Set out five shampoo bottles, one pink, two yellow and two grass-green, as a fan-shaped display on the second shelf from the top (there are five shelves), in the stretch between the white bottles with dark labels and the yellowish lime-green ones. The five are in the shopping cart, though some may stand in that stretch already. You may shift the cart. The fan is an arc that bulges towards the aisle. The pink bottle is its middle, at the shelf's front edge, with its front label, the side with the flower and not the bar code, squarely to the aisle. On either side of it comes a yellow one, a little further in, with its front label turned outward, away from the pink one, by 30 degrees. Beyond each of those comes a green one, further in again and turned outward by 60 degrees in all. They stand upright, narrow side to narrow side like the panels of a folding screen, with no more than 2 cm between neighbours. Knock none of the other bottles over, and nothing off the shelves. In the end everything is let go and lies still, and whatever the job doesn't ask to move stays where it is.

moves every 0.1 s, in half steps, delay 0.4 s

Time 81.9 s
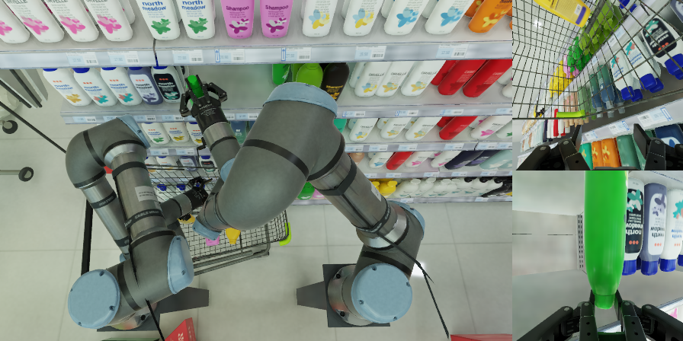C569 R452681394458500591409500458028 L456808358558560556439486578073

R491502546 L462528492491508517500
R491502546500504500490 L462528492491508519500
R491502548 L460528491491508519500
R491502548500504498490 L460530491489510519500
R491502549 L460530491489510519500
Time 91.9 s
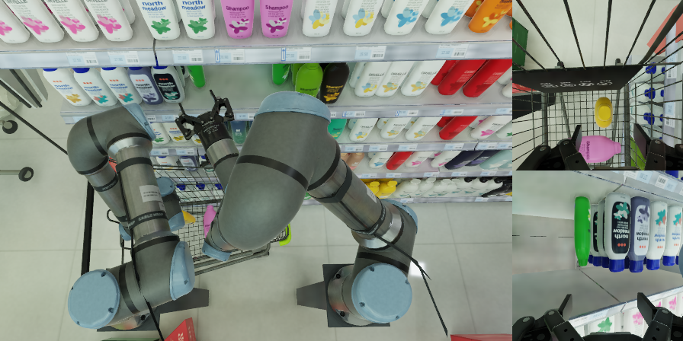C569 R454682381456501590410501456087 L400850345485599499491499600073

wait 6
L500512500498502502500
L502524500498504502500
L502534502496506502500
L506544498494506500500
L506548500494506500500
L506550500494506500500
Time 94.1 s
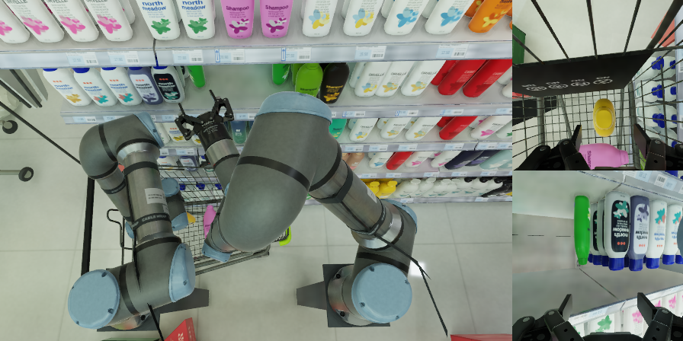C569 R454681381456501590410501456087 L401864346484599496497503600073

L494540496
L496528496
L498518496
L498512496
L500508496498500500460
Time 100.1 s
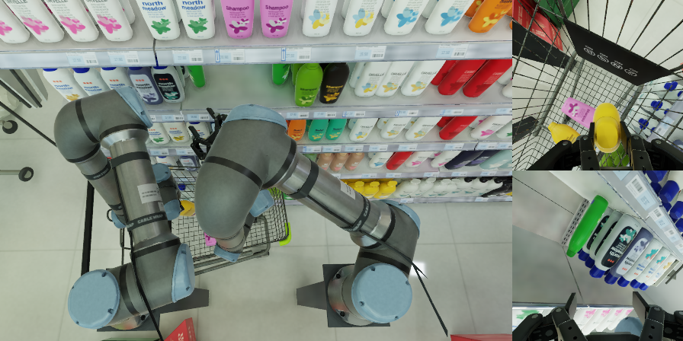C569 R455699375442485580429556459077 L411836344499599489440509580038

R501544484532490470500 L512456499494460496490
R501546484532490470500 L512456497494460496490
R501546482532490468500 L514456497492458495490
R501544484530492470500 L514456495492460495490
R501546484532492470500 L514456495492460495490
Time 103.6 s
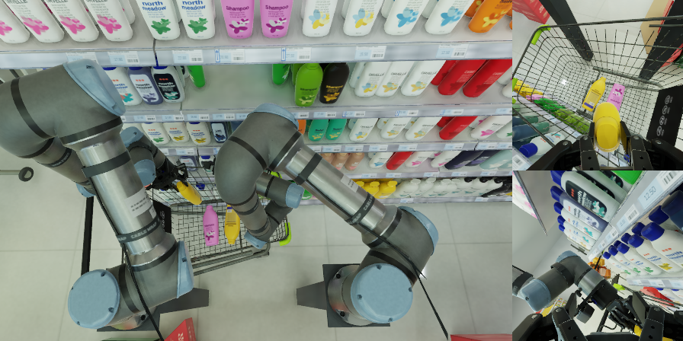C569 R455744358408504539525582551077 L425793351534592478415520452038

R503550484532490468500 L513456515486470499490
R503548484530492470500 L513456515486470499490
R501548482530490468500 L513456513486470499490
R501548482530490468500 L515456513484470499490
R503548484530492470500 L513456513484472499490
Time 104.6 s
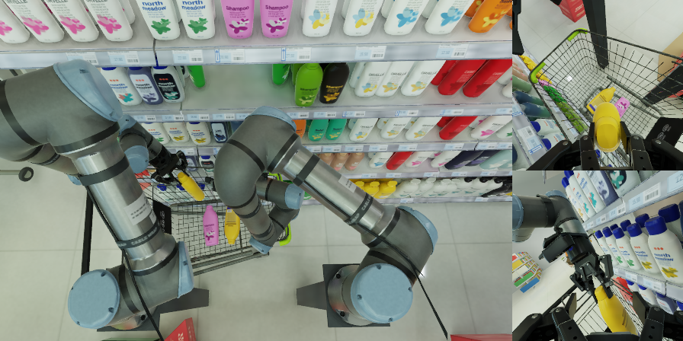C569 R455758353409521535541550576077 L429780355542588477435511425038

R503532488519494479500 L510472507490482499490
R503532490519494479500 L508472507490482499490
R503530490519494481500 L508472507490484499490
R503530490517494483500 L508474507492484499490
R501528490515496483500 L508478507492486499490
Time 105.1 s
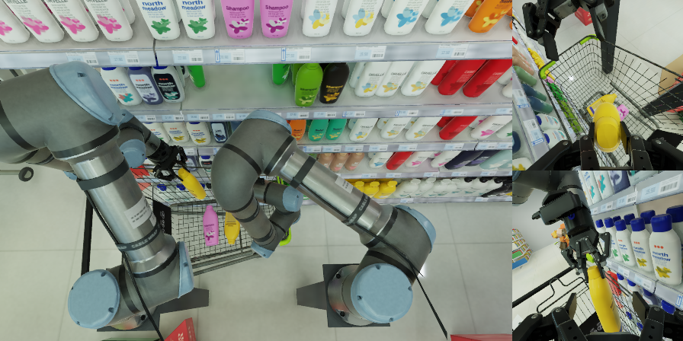C569 R455764351411528535543533584077 L431774357545586476445506417038

R501526492515496485500 L506480504494488500490
R501522492513496485500 L506482504494490500490
R503520492513496487500 L504484504496492500490
R502518494511496489500 L504486504496492500490
R502518494509496491500 L504488504496494500490
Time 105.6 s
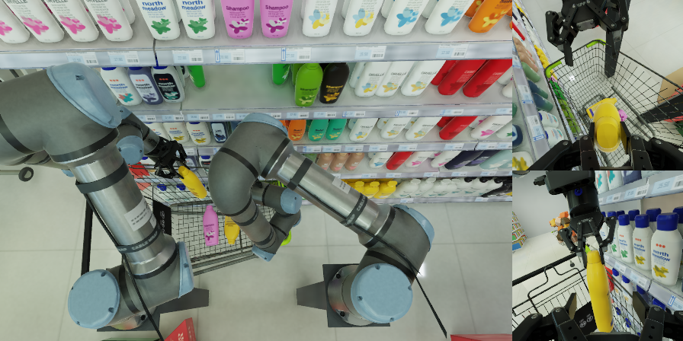C569 R455768350412533535543520588077 L432770357547585476452502412038

R502516494509498491500 L504490502496494500490
R502516494507498490500 L504490502496494500490
R502514496507498492500 L502492502
R502514496507498492500 L502492502
R502512496507498492500 L502492504498496500490
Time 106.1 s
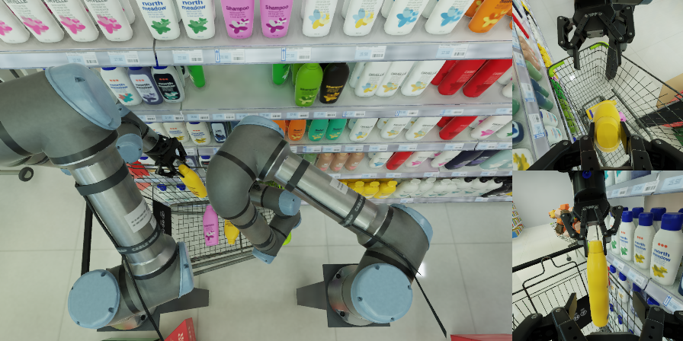C569 R455771349414536536542512590077 L432768358548584476456499410038

R502512496507498492500 L502494504
R502512496504498494500 L502496502
R502510496504498494500
R502510496504498494500
R502510496504498494500
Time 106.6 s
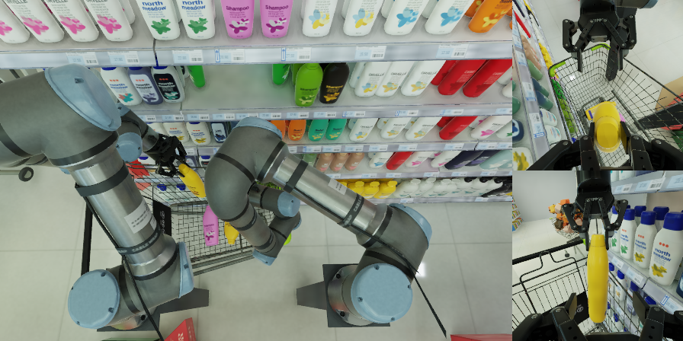C569 R456772349415538536542507591077 L433767358548584476458498409038

R502512496507498492500
R500512496507498492500
R500512496504500494500
R500508496
R502506498
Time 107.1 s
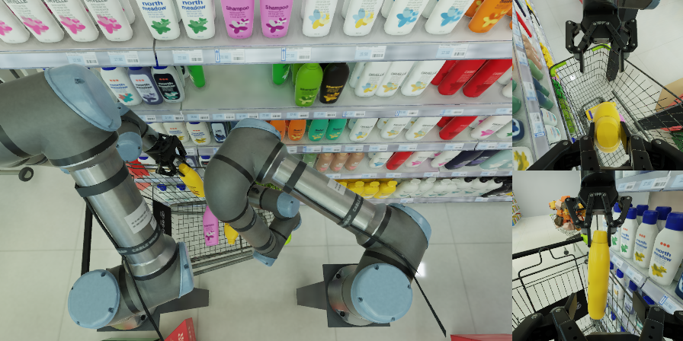C569 R456773348416539536541504591077 L433767358549584476459498409037

R502504498
R502504498
R502504498
hold
hold
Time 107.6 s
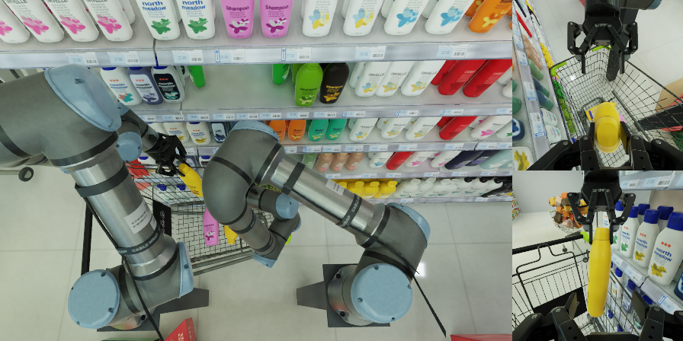C569 R456774348416540537541501591077 L433767358549584476459498409037

hold
hold
hold
R490504503498498502500
R480510507496496504500
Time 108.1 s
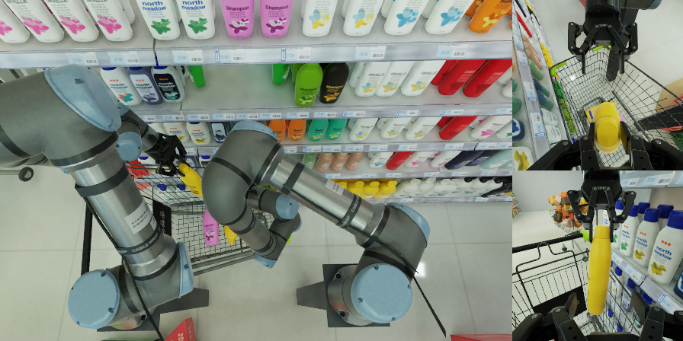C569 R456775348417541537541500591077 L433767358549584476459498409037

R469516508494496506500
R463520512494496506500
R459522511491496507500
R459524511491496507500
R459524511491496507500
R461522511491496507500
R467518510494496506500
R471516510496498504500
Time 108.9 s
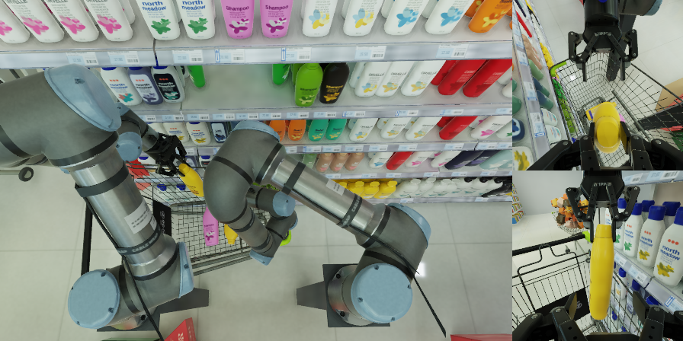C569 R452777349415540535539504592077 L433767358549584476459498409037

R473514510
R473512508
R475512508
R475510508
R477510509
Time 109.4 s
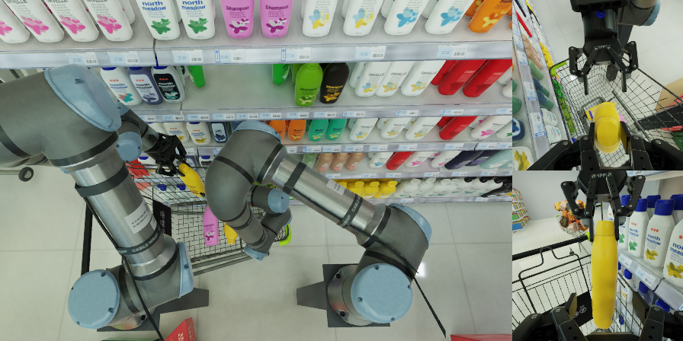C569 R446780350413538532537508592077 L433767358549584476459498409037

R480508507
R482508507
R484508505
R486506505
R488506505
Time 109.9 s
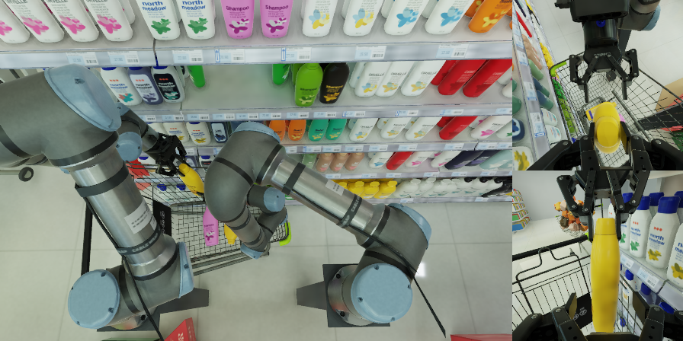C569 R443782352413538531537509592077 L433767358549584476459498409037

R488506505
R490506505
R490504503
R490504503
R490504503
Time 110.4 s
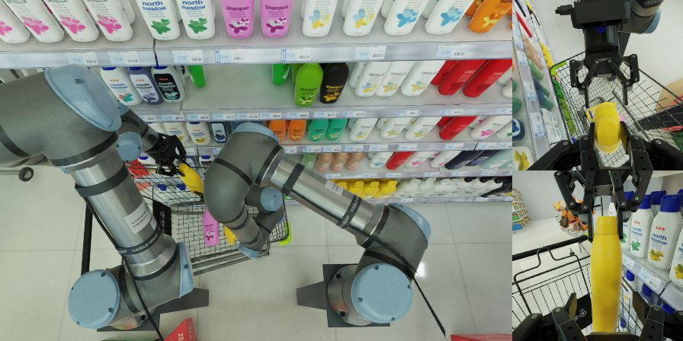C569 R441783352413538531537509592077 L433767358549584476459498409037

R492504503
R492504503
R492504503
R492504503
R492504503
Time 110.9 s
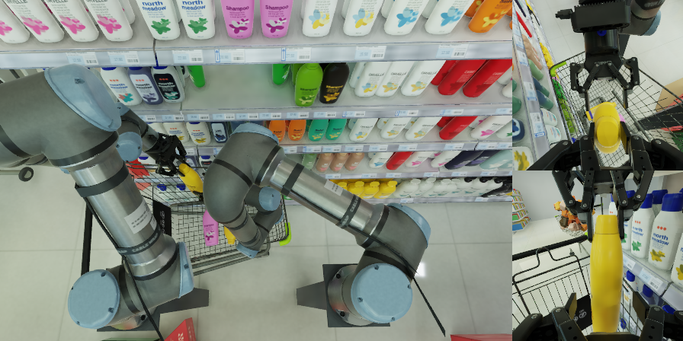C569 R439783353413538531537509592077 L433767358549584476459498409037

R492504503
R492504503
R492504503
R494502502
R496502502498500500460
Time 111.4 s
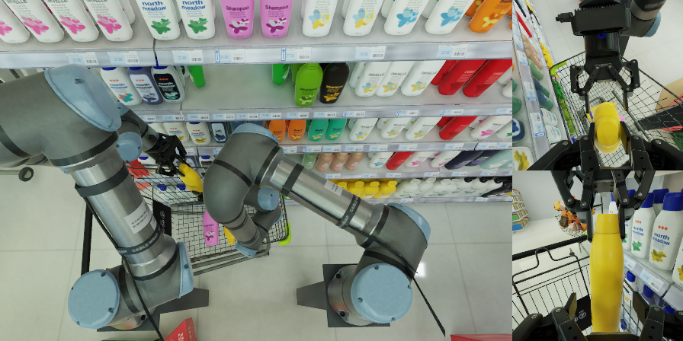C569 R438784353413538531537509592077 L433767358549584476459498409037

R498500502498500500460
R498500502498500500460
hold
R498498502500500502460
R498498500500500502460
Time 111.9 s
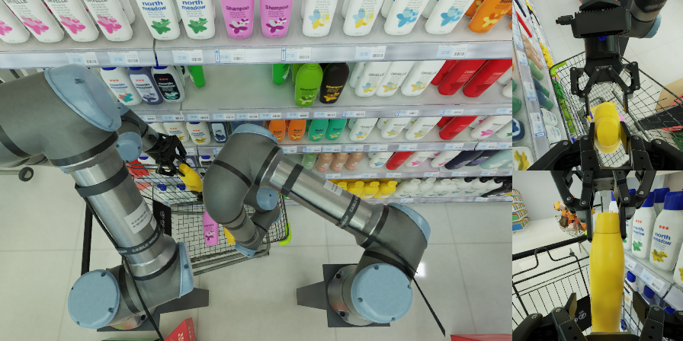C569 R437784354413538531537509592077 L433767358549584476459498409037

R498496500500498502460
R498496498502498502460
R498496498502498502460
R498496498
R498496498
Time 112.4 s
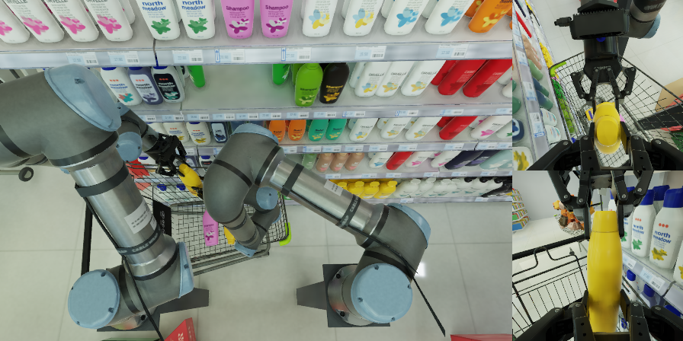C569 R437785354413538531537510592044 L433767358549584476459497409037

R498496498
R498496498
R498496498
R498496498
R498496498
R498496498
R500496498
R500496498
R500496498
R500496498
R498496498
R498496498
R498496498
R498496498
R498496498
R498496498 L500500502500500500517
R498496498 L500500502500500500517
R498496498 L500500502500500500517
R498496498 L500500502500500500517
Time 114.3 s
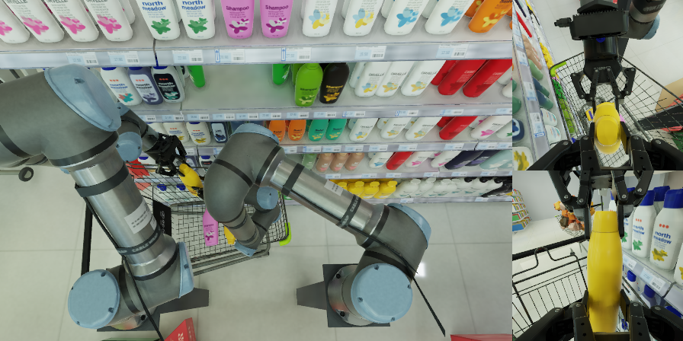C569 R437785354413538531537510593044 L433767358549584476459498409037

L500500502500500500515
hold
hold
hold
hold
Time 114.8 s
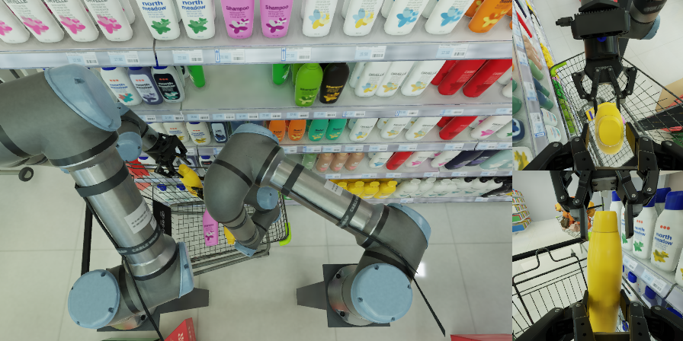C569 R437784353412537530536510593044 L433766358549584476459498409054

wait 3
L494490502
L488480505
L481470509
L477462513
L475458514
L473456514
L473456514
L473456514
L479466511
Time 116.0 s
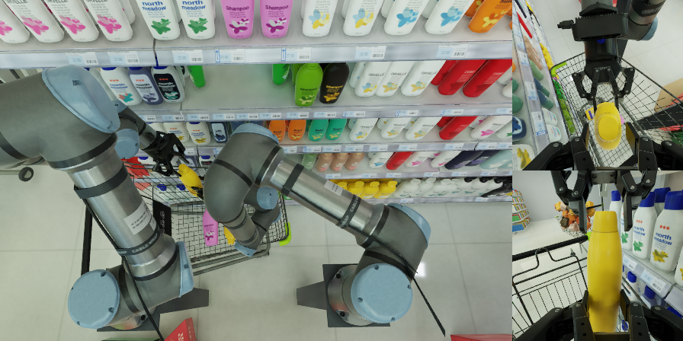C569 R437784354412537531536510593044 L432764359549584475459497409054

L483474509
L490482505
L492490503
L494494504
L496496504
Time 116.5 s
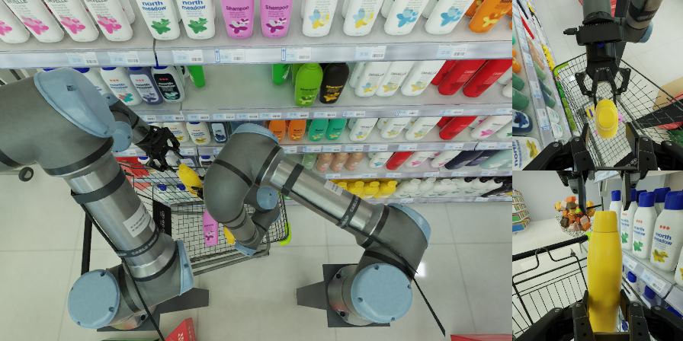C569 R437784354412537531536510593044 L428758360549584475459497409054

L498496504
L498496502
hold
hold
hold
hold
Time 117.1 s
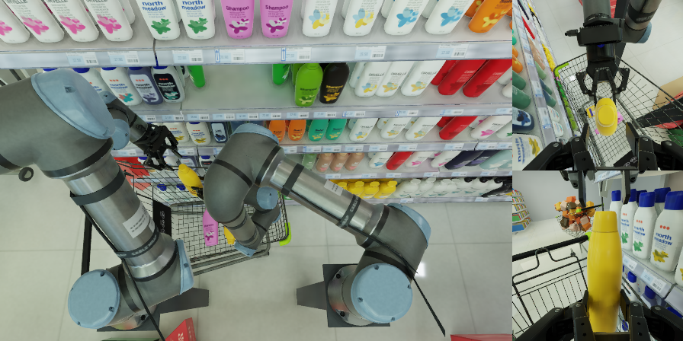C569 R437784354412537531536510593044 L427756361549584475459497409054

R503482512500502500490
R515432541504508502490
R539358581508516505490
R572278621511524509490
R567304605512522507490
R602256619513528511490
R500500500500500500460 L505504492
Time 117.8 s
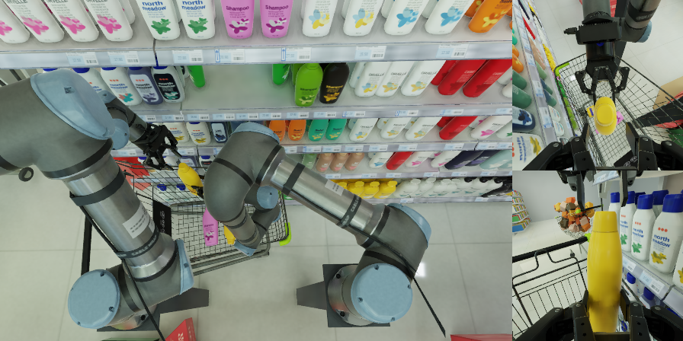C569 R438781355413537532537509592044 L427756361549584476459498409054

R500500500500500500460 L504504494
R483546477498494498460 L504506494
R485544477498496498490 L504504494
R491526485 L504504496
R495514492 L502502498
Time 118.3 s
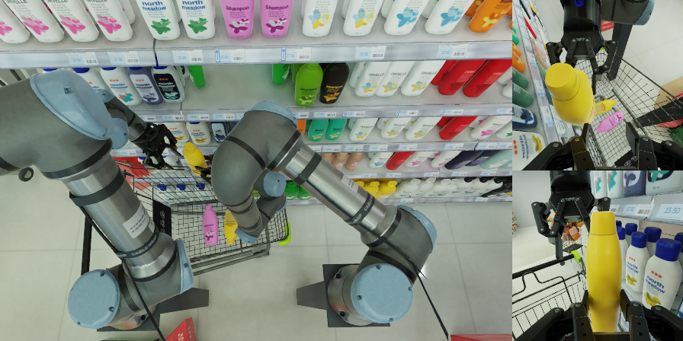C569 R444763366414534539544507590044 L426756362549584476459498409054

R498506498
R498504500
hold
hold
hold
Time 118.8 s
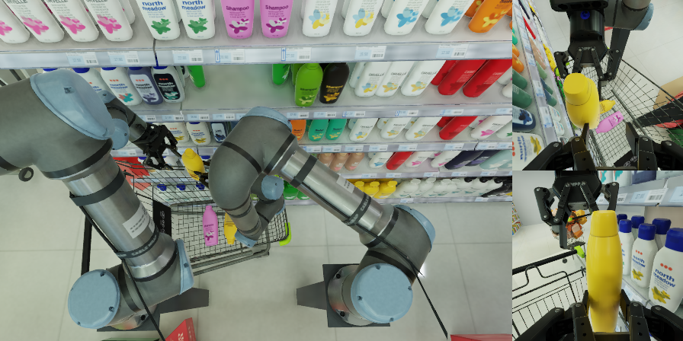C569 R442768363414535537542508590044 L427756361549584476459498409053

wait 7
L494490504
L489480507
L483470509
L477462513
L473458514
L473458514
L473460514
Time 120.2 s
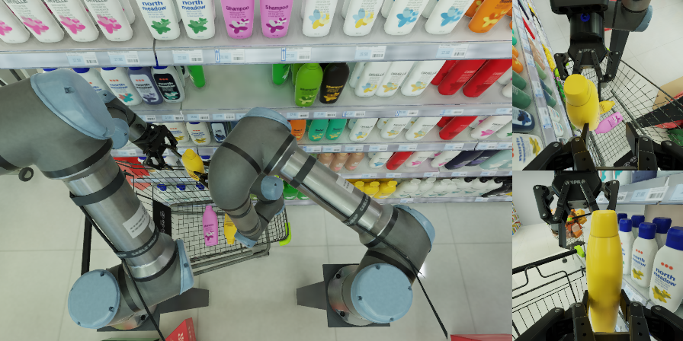C569 R442769363414535537542508590044 L427755361549584475459497409054

L479470511
L485478509
L489486507
L494492506
L496494504
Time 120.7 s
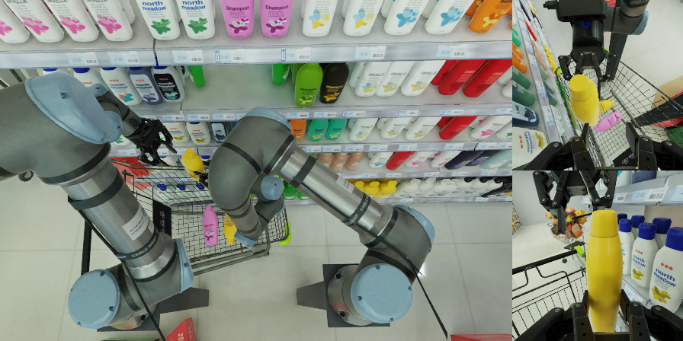C569 R442768363414535537542508590044 L424750362549584475458497409054

L496496504
L496498504
L498498502
hold
hold
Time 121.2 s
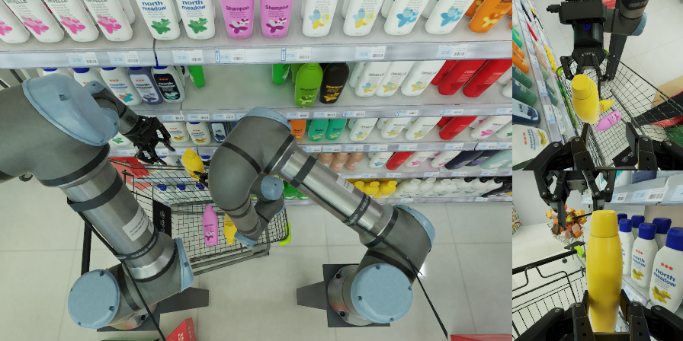C569 R442768363414535537542508590044 L423748363549584475458497409054

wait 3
R508486507
R522444528502506500490
R549384553504512502490
R583320580508518505490
R620266596512526505490
R605304577510522505490
R632286571512524505490
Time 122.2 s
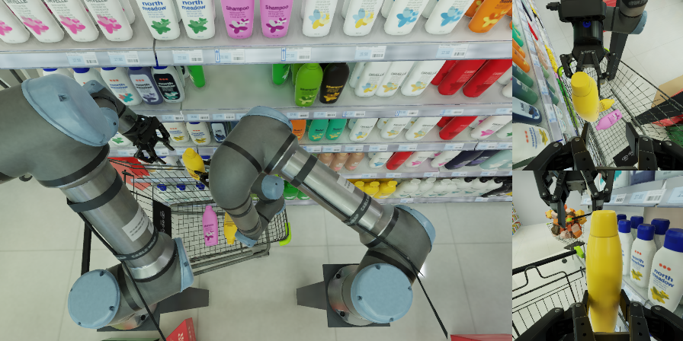C569 R443766364414535538543507590044 L422748363549584476459498409054

R652280560512526505490
R625326544510520503490
R636326533510520503490
R629346520510520503490
R611374513508516503490
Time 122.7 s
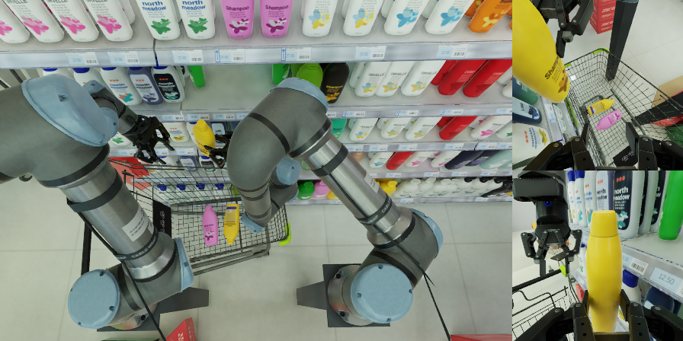C569 R458737376418531549552504585044 L422748363549584476459498409054

R580410507506512500490
R552446503504508500490
R528472502
R514486501
R506492500
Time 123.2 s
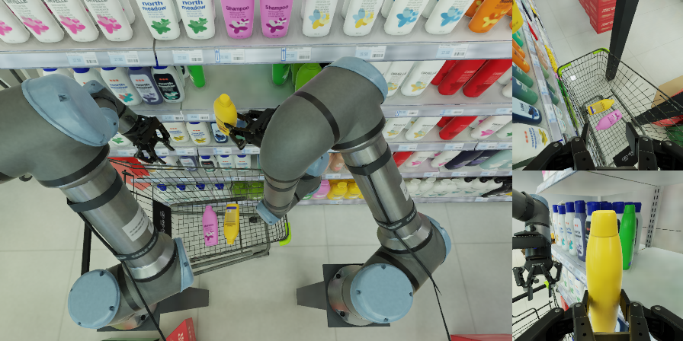C569 R477712381423527558561501579044 L422748363549584476459498409054

R504496500
hold
hold
hold
hold
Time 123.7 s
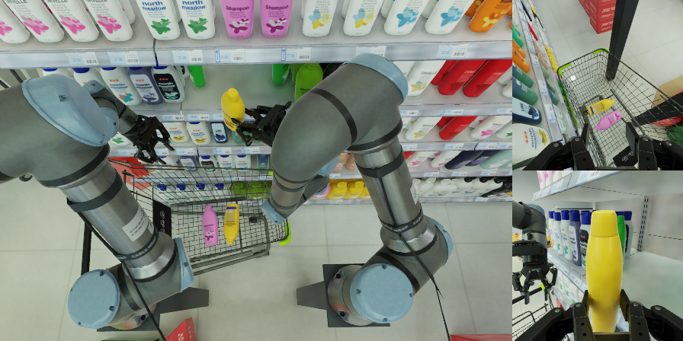C569 R482707381425526561563500578044 L422748363549584476459497409054

hold
L498514502502504500500
L498552500506510498500
L500608498510522497500
L505668488516534495500
L512720471520544493500
L521754451524552494500
L519702455520542495500
L526704440520544495500
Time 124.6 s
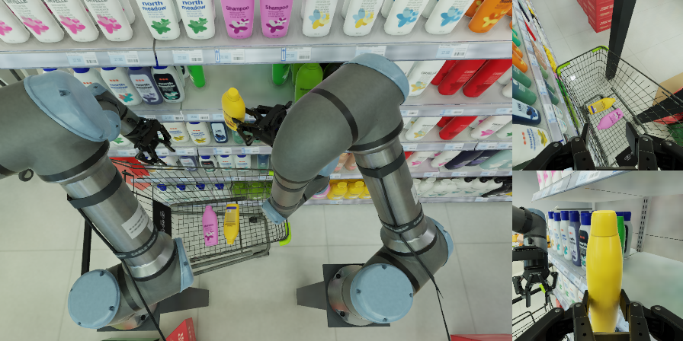C569 R483707381425526561563500578044 L422753364548584476455500411054

L529690430518542495500
L531678426516540495500
L526644434514534495500
L519598451510522497500
L512558469506514498500
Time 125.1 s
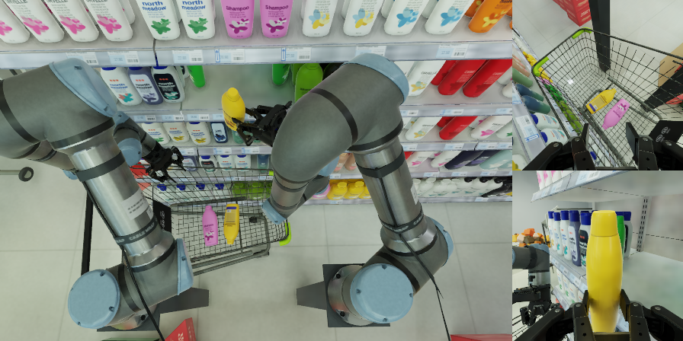C569 R482707381425526561563500578044 L424786358545585474436510424054

L507530482502508498500
L505514490
L502506494
hold
hold
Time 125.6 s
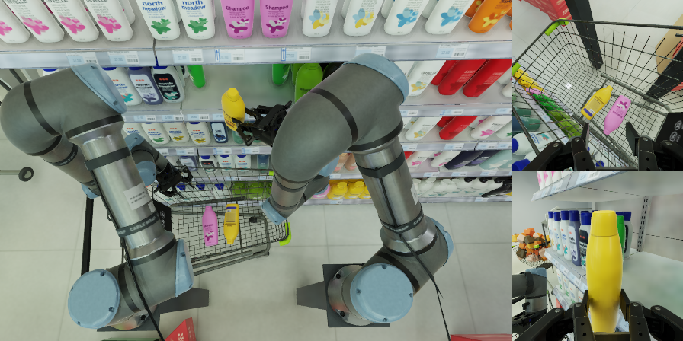C569 R482707381425526561563500578044 L428805350543586473426517435054

R493500512500498500490 L500512500502502502534
R487500521500494500490 L502524502504504502534
R482500531500492500490 L502534506506508502534
R479500539500492500490 L502542506506510502534
R479500541500492500490 L501546508506510502521
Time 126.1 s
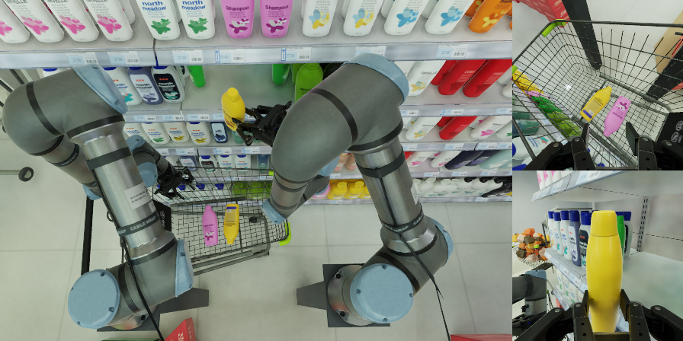C569 R482707381425526561563500578044 L428807349543586473425517437054

R477500543500492500490 L501548508506510502505
R477502543500490500490 L501548508506510504500
R477502543500490500490 L501546508506510504500
R477502543500492500490 L502546506508510505500
R477502543500492500490 L502546504508510503500
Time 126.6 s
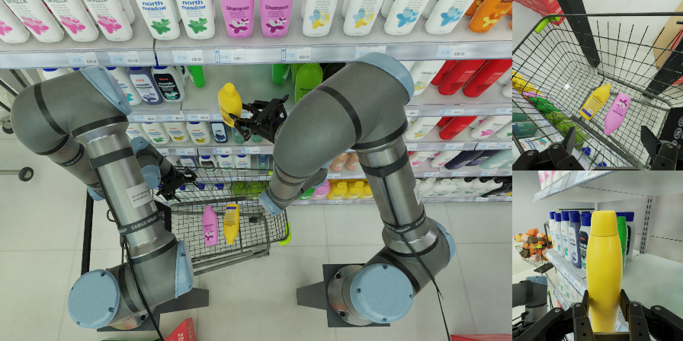C569 R480707385423526558560500580044 L428812350541587473422518440087

R477502543500492500490 L504548504508510503500
R477502545500492500490 L504548502506512502500
R477502545500492500490 L504548502506512502500
R477502545500494500490 L504548502506512504500
R477502545500494500490 L504548504506510504500
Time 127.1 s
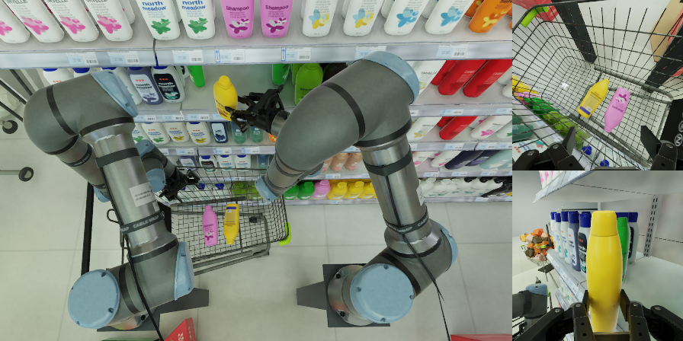C569 R476707392420525554556500583044 L429819350538589474418518445087

R477502543500494500490 L504548504506510504500
R477502543 L504548502506510502500
R477500543 L504548500506510502500
R477500543 L506548498506510502500
R475500542 L506548498508512503500
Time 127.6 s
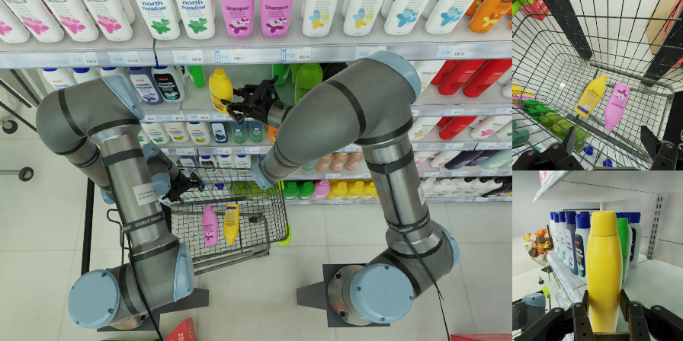C569 R473707398418525551553500585044 L429827351535590474415518451087

R475502542 L506548498508512505500
R475502542 L506548498508512505500
R475502542 L506548498506510504500
R477502541 L504546498506510502500
R480504535498498498490 L504546496506510502500
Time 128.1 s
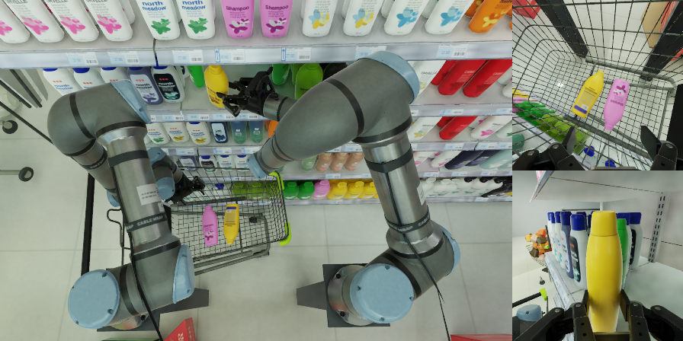C569 R469707404417525550552500586044 L430834350532591475412519456087

R482506529496498496490 L506546496506510502500
R484510523494498494490 L506546494506510502500
R487510517495500492490 L506542494506510502500
R489512513495500490490 L506542494506510504500
R489510511495500490490 L506542494506510504500
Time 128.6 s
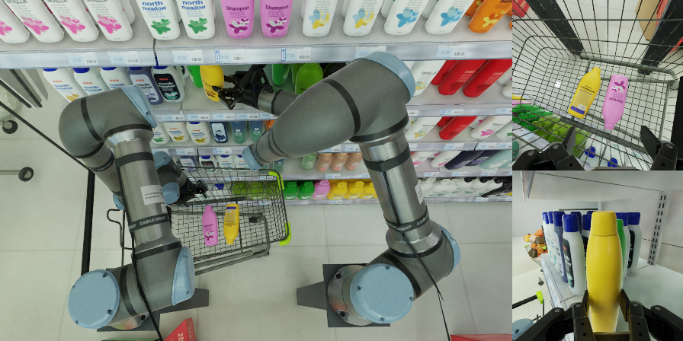C569 R465707410417525550551500586044 L431841350529593476409518462087

R487510511493500488490 L507544492506510504500
R491508507495500490490 L504534494504508502500
R494504506496500494490 L504536494504508502500
R496502504 L505536492506508502500
L504530494504506502500
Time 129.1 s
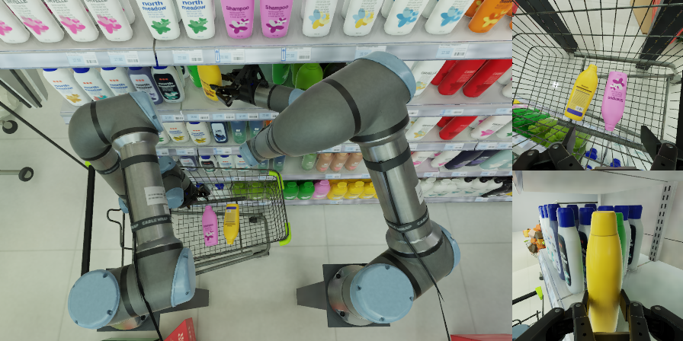C569 R463709413418531548551501586044 L432848349526594478407518468087

R498500502500500498514 L505532492504508502500
R500500502500500498511 L507534492504508502500
R500500502500500498511 L507538490506510502500
R500500502500500500511 L507542488506510502500
R500500500500500500510 L507544486506510502500
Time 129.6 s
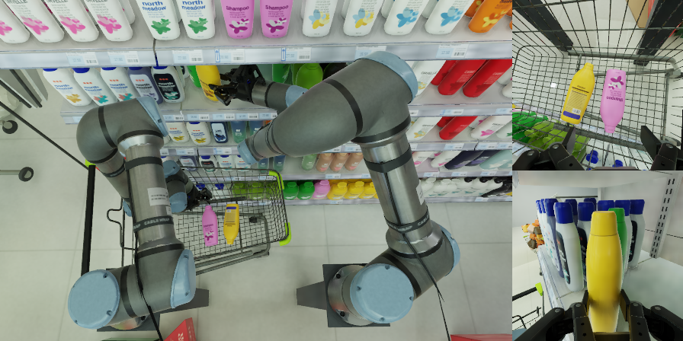C569 R462710414419534548551501586044 L433854348524595479406517472087

R500498500 L507544486506510502500
L507544486506510504500
L507544486506510504500
L507534490506508502500
L504524494504506502500
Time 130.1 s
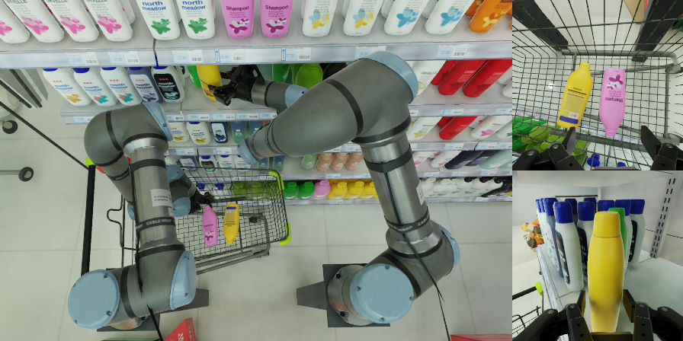C569 R462710414419535548551500586055 L434859346522596480404517478087

R511500493 L505524492504506502500
R521500487 L505528488504508502500
R531500480 L507534484506508502500
R536502476 L507538482506510502500
R540502475 L507542482506510502500
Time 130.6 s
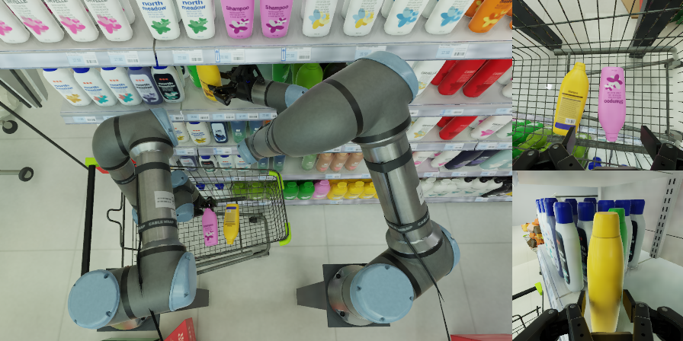C569 R462709414419535548551500586054 L435865344519596481403516483087

R540502473 L507542482506510504500
R542502473 L507542480506510504500
R540500473 L507542480506510504500
R534500468500504500500 L505532486504508502500
R528500464 L505524490504506502500
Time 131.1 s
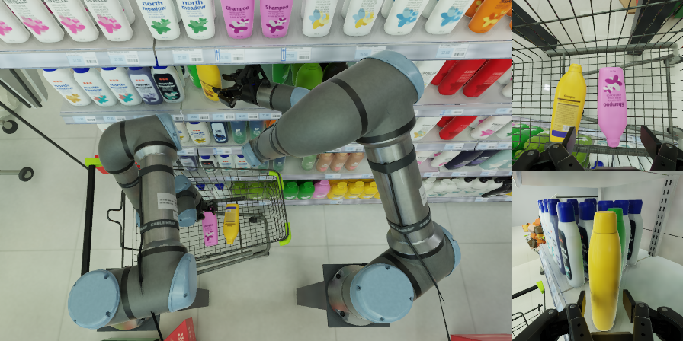C569 R466709411419534548551501586054 L436871341517597483402515488087

R525502460500506500500 L502514494
R521502457500508500500 L502510496
R516502465500506500500 L500506498
R512502465500506500500 L500502500
R510500463500506500500
